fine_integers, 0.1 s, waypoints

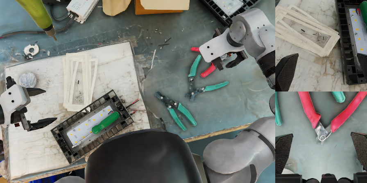R 273 -298 54, 0 -1 -100, 98 19 0, 76. L 229 214 93, 12 -73 -68, -96 -27 11, 82. Camera 93 0 663, 20 -5 -98, -23 -97 0
27313,-29818,5394,19867,24198,-146,7566,22896,21379,9302,19906,-14324,7673,8174

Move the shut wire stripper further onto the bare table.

24638,-26427,5491,15433,27446,-23,7228,22855,21360,9282,19827,-14356,7675,8220
